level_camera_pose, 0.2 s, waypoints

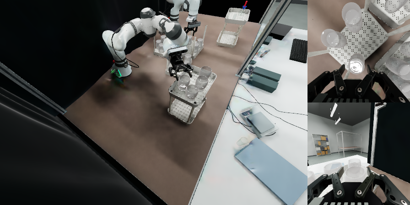R 146 529 538, 24 10 -97, -97 0 -24, 82. L 354 736 1413, 1 100 0, -99 1 -17, 79. Camera 861, -6 82 57, 100 7 0
R537632385524510403403500476082 L588684603501600500401501483079

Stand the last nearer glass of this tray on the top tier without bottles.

R537625390525511404403503475081 L589688603500600499402500483075
